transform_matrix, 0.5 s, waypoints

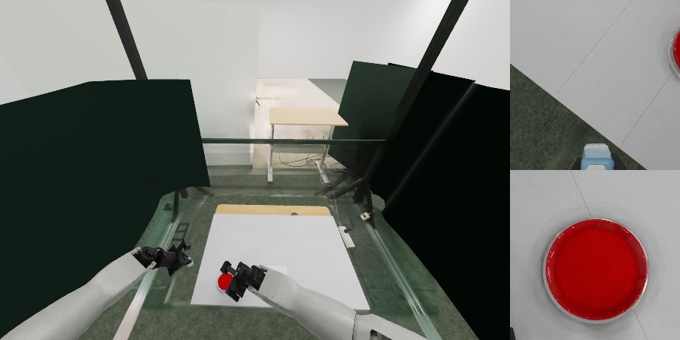R 460 165 68, 24 52 -82, 91 -42 0, 87. L 519 370 141, 33 -47 -82, -82 -58 0, 14. Base. Camera 155 60 951, 79 0 -62, 0 -100 -1
right matrix: 0.341 0.909 0.241 0.460 0.745 -0.418 0.521 0.165 0.574 0.002 -0.819 0.068; gripper: 0.087
left matrix: 0.474 -0.817 0.329 0.519 -0.666 -0.577 -0.473 0.370 0.576 0.005 -0.817 0.141; gripper: 0.014
base: 0.000 0.000 0.000

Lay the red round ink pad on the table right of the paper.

right matrix: 0.351 0.902 0.250 0.470 0.735 -0.431 0.523 0.180 0.580 0.000 -0.815 0.030; gripper: 0.088
left matrix: 0.467 -0.819 0.334 0.574 -0.671 -0.574 -0.469 0.333 0.576 -0.005 -0.817 0.142; gripper: 0.000
